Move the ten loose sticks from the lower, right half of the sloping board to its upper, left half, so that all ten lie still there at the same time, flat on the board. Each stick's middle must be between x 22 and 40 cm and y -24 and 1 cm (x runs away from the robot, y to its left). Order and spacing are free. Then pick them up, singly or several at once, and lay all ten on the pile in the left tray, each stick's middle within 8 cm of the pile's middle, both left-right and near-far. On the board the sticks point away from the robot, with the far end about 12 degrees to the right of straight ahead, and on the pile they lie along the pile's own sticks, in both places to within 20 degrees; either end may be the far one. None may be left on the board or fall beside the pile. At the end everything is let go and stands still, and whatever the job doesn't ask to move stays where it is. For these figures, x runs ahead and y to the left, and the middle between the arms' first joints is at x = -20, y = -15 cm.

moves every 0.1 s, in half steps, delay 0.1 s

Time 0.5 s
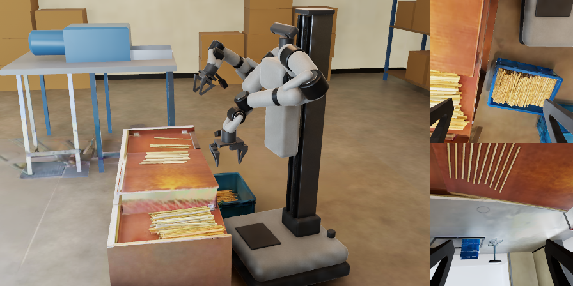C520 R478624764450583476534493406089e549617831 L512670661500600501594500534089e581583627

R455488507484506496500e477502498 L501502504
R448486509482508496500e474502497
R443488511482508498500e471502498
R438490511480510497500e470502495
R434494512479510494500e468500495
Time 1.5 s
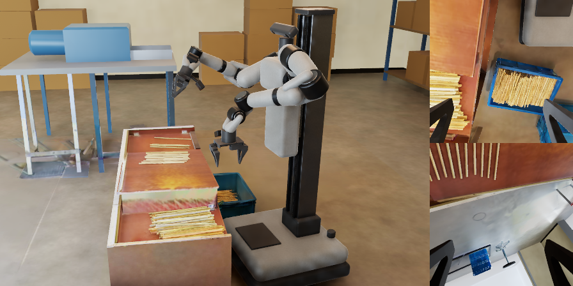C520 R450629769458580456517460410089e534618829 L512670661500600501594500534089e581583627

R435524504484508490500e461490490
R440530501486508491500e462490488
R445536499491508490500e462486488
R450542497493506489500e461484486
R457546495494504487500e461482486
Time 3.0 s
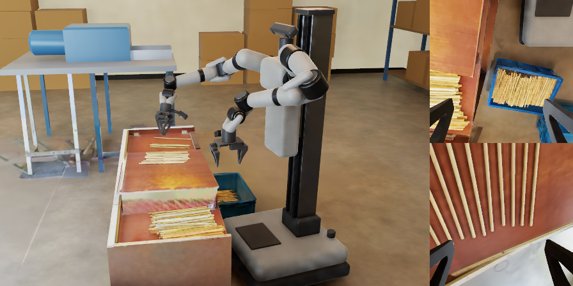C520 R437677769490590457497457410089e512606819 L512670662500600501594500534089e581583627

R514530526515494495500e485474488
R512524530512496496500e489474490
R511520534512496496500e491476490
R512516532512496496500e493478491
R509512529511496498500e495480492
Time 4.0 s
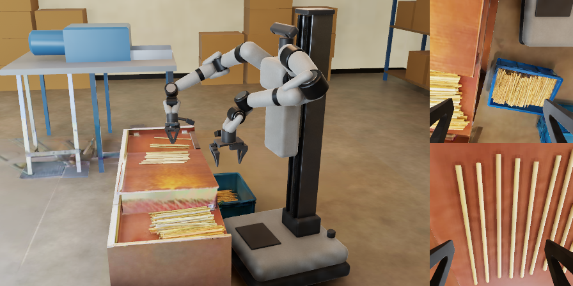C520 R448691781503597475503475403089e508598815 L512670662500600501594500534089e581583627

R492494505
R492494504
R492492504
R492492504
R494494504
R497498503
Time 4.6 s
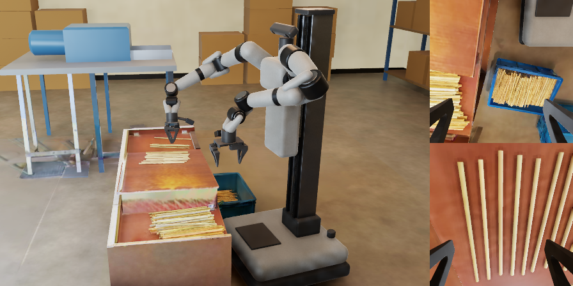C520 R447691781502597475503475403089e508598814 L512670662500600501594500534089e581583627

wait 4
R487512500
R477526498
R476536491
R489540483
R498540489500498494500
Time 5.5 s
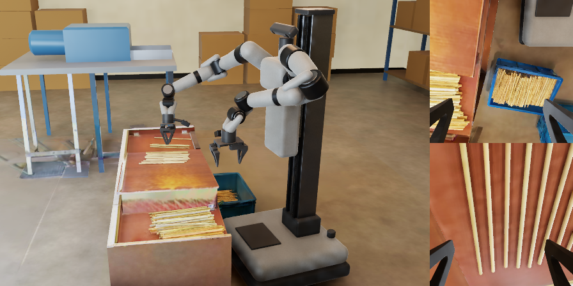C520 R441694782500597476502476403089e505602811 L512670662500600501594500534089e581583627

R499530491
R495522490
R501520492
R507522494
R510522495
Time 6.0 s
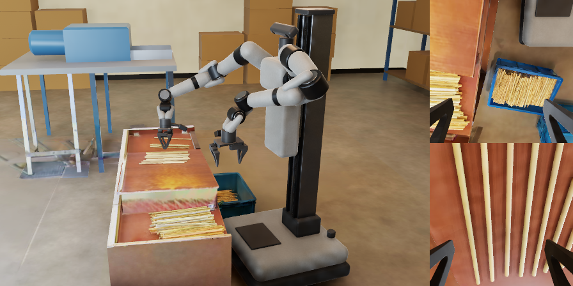C520 R439699781501597476502476403089e502608806 L512670662500600501594500534089e581583627

R510520497
R508518496
R508516496
R510512497
R510510497
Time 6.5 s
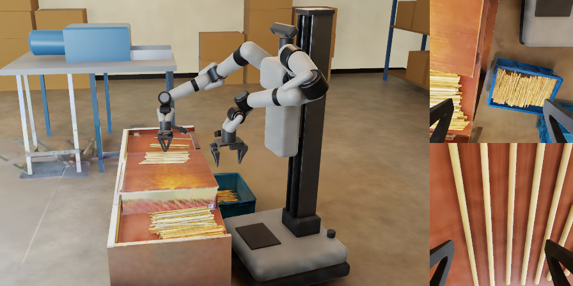C520 R439702781501597476502476403089e502610805 L512670662500600501594500534089e581583627

R507508498
R507506498
R507506498
R507506498
R506506500
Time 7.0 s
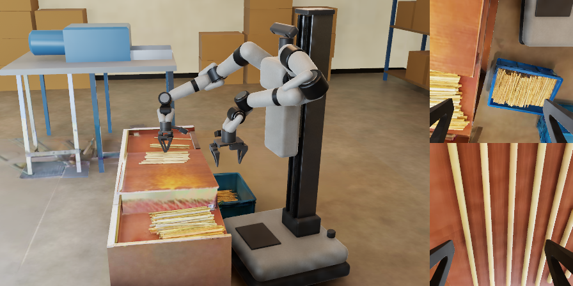C520 R439702781502597476502476403089e502610804 L512670662500600501594500534089e581583627

R503502497
hold
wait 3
R501504498
R499508496
R501510496
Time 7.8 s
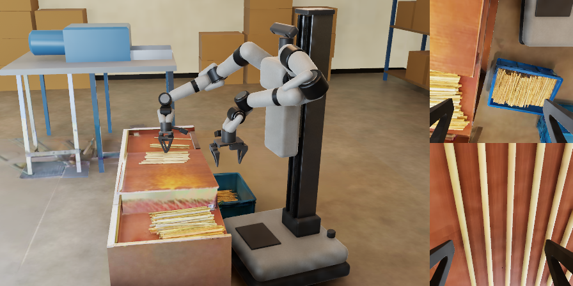C520 R440703780502597476502476403089e502611804 L512670662500600501594500534089e581583627

R500512500
R501512503
R500512500
R500512500
R500512500
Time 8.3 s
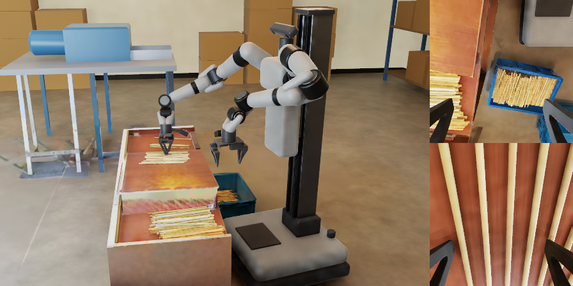C520 R440705779503597476503476403089e502612803 L512670662500600501594500534089e581583627

R502516501
R500500500
hold
R497500503
hold
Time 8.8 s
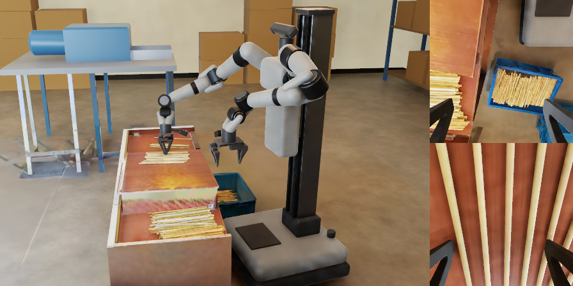C520 R439705779503597475502475403089e502612803 L512670662500600501594500534089e581583627

R499498502
R499492502
R499492485
R499494474
R498490452
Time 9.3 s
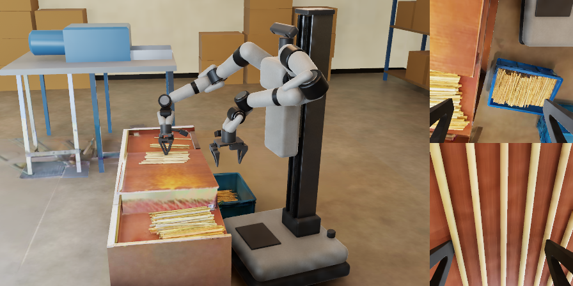C520 R440704778503597476502476403089e502612803 L512670662500600501594500534089e581583627

R498488442
R498486431
R494486434
R495486426
R495486428
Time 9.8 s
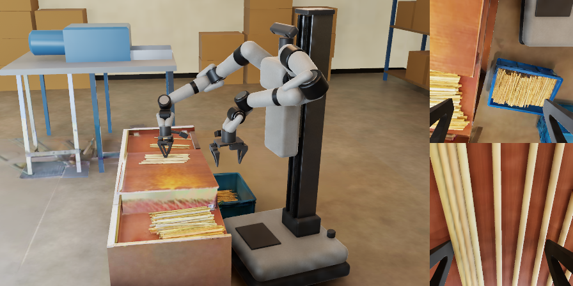C520 R441703764503597477502477403089e501611802 L512670662500600501594500534089e581583627

R497486427
R498488435
R495490456
R497490463
R497492467
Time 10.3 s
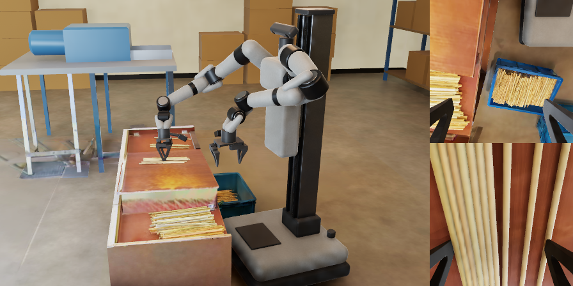C520 R441701750503597476502476403089e499611798 L512670662500600501594500534089e581583627

R497492467
R496492471
R496494482
R497494486
R497494486
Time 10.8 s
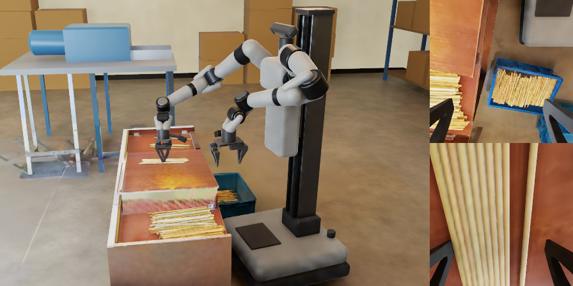C520 R441700745503597476502476403089e498611796 L512670662500600501594500534089e581583627

R497494484
R498494482
R498494482
R497494484
R498494489
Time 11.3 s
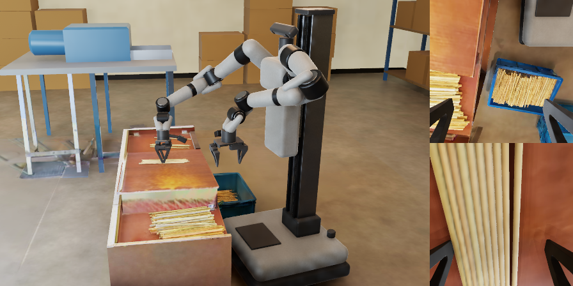C520 R441700742503597476502476403089e498611795 L512670662500600501594500534089e581583627

R498496495
R499496497
R497496497
R496496499
R496496501
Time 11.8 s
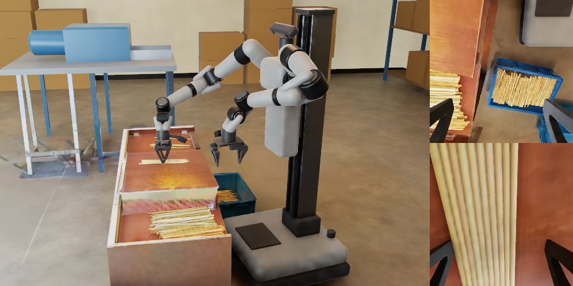C520 R441700741503597476502476403089e498611795 L512670662500600501594500534089e581583627

R498498499
hold
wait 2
R501502504504498499500
R503504510509496499500
R502504511511496500500
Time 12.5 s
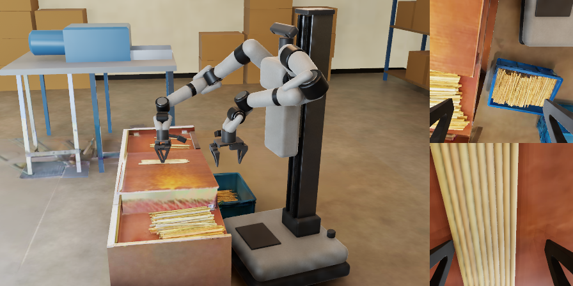C520 R440699741502597478503478403089e497611794 L512670662500600501594500534089e581583627

R504506512513496500500
R503508514515498501500
R503506510510498502500
R499506504
R499506502
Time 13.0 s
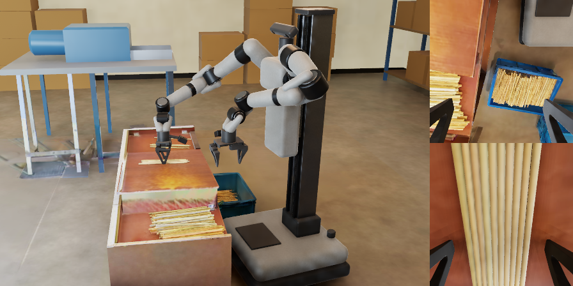C520 R441701744503599487505487401089e497610793 L512670662500600501594500534089e581583627

R501508498
R501514503
R502514501
R502516501
R500500500
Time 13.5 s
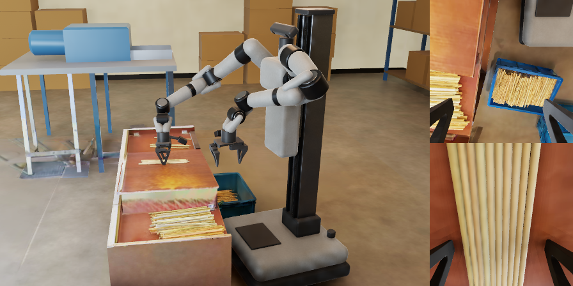C520 R441702743502599487506487401089e497611793 L512670662500600501594500534089e581583627

hold
hold
hold
R501502503500500500495
R499502502500500500495
R499502502500500500491
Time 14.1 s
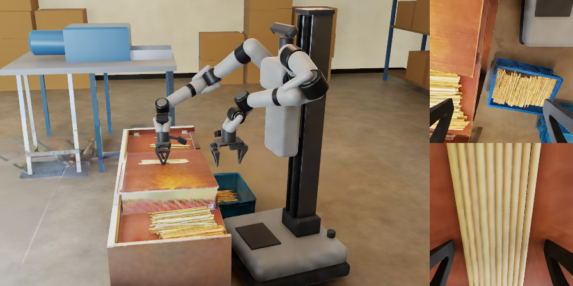C520 R440702743502599487506487401086e497611792 L512670662500600501594500534089e581583627

R501502503500500500491
R502502501500500500491
R502502501500500500491
R500502500500500500491
R500502500500500500491
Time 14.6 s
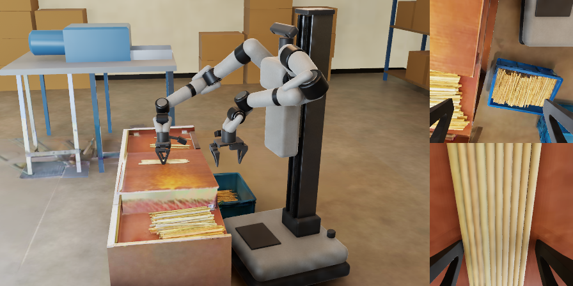C520 R440702743502599487505487401068e497611792 L512670662500600501594500534089e581583627

R502502501500500500491
R502500501500500500491
R500500500500500500491
R501500498500500500495
R502502501500500500495
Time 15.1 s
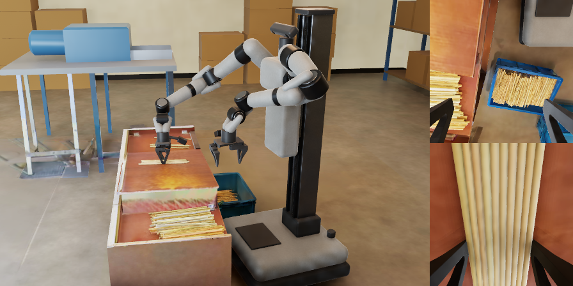C520 R440702743502599487506487401060e497611793 L512670662500600501594500534089e581583627

R499500502500500500495
R500500500500500500506
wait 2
R500476500
R500454500
R504450478
R501454456502498505500
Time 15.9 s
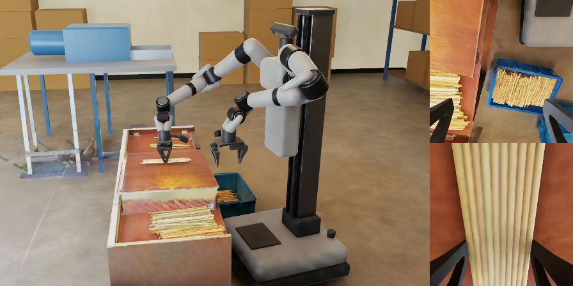C520 R443698741503599486505486401060e497609793 L512670662500600501594500534089e581583627

R509464440501494503500 Le493480506
R517474432 Le493476508
R516478427499496502500 L493494495
R519478420499494504500 L491492497
R508484450 L502502501
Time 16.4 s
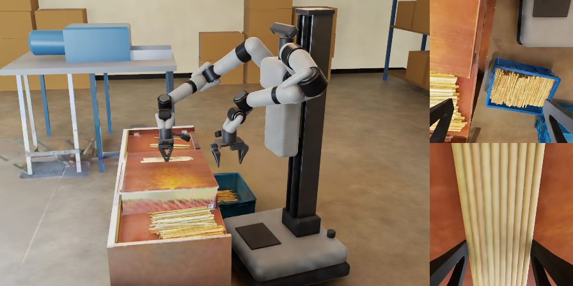C520 R446693728502599488507487401060e496607791 L513671662501600502594499534089e580580628

R509484452
R511482442502498501500 Le493480506
R518480428501496503500 Le493480508
R513482441497494501500 L499498497
R512484449 L496496499
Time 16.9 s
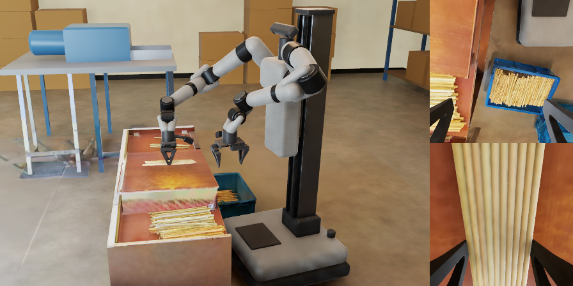C520 R450691714502599487510487401060e494608786 L513671662501600502594498534089e579578629

R510484444502498501500
R513482430501498503500
R514482445
R512484449499496502500 Le493484506
R512484443501496503500 Le491484507
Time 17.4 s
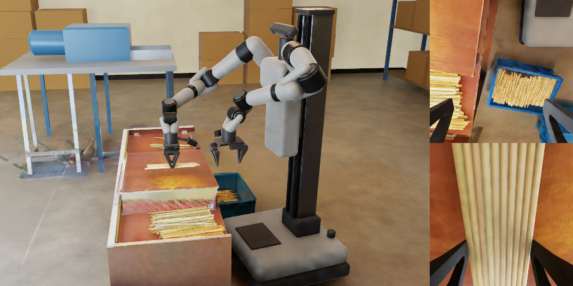C520 R454688700502599487512487402060e493611777 L513671662500600502594499534089e579577629

R515482429 L496498499
R521490427499494502500 L494498500
R515504437
R507522464 L494500500498508499500
R502532482 L484498496496516501500
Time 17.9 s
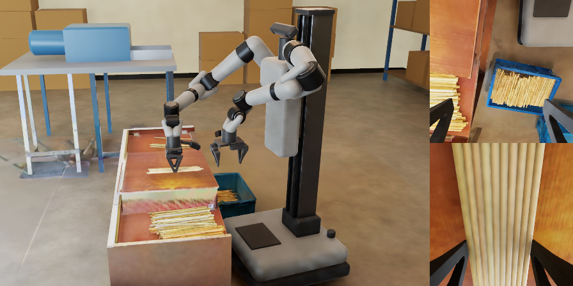C520 R458688686502599486514486402060e493612770 L512670662500600502594499533089e578576630

R499530496 L476496495496526501500
R500520500 L472498496494534500500
R501504496 L468496495492536499500e477482511
R499498496 L467496496492538499500e477484511
R499498497502498501517 L463494495492538499500
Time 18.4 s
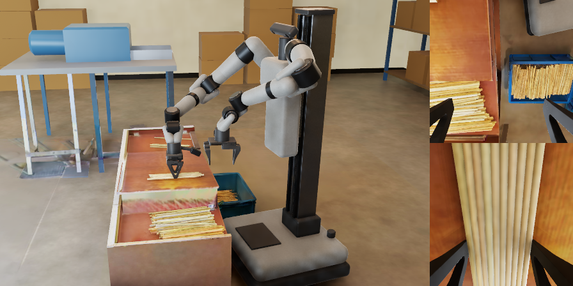C520 R459693685502599488513487402060e493615766 L505670661498600497600502507089e574574631

R499498497502498501517 L464494493492538499500
R499476502499498502512 L466494494491538501500
R498454506 L466494494491536501500
R494436521501498503515 L468496495494532500500
R485432541503500503515 L472498494494530500500
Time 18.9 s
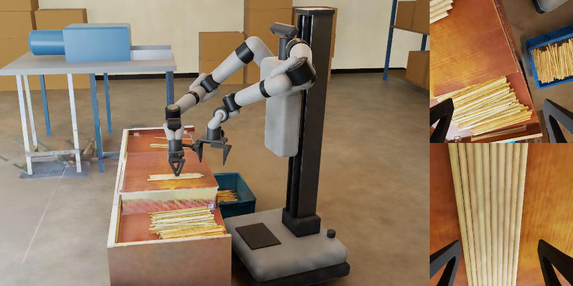C520 R460688684503599486515486402078e493613768 L496669660496600491597502474089e570573632

R486444544504502501509 L476494495494524500500
R487466559 L478494496494522500500
R491482571 L476494495496526501500
R490488579 L474496495496524501500
R490488579 L476496495494524500500
